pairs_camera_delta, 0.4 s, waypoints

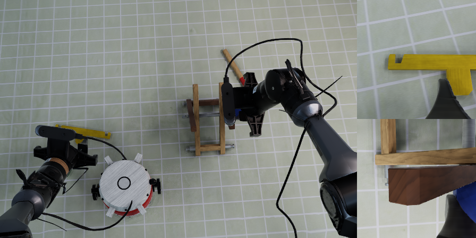R 145 -15 1068, -26 25 93, -7 -97 24, 20. L -250 57 1091, 11 -38 92, 99 14 -6, 39. Camera 1074, 0 -37 -93

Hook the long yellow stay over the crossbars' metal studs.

R: position x=+0 y=+0 z=+0 rotation rx=+0.1 ry=+0.0 rz=-0.1 grip=-20 | L: position x=+2 y=-3 z=+32 rotation rx=+0.5 ry=+0.2 rz=+0.5 grip=+1
